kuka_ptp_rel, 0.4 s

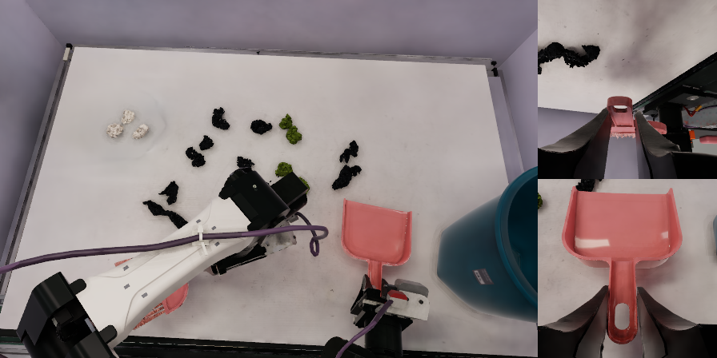R joints 70 55 20 -29 66 62, 191 -199 88, 92 -15 -36, -17 -99 0, 25. L joints -48 116 97 -86 -5 18, 216 111 114, -12 26 -96, -91 -42 0, 21. Camera 147 2 763, 34 1 -94, 4 -100 1

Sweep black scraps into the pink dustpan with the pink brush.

R: GRIP(0.0)
L: PTP_REL {A1 -0.11, A2 -0.25, A3 7.70, A4 5.81, A5 -1.52, A6 -7.29}
L: GRIP(0.0)
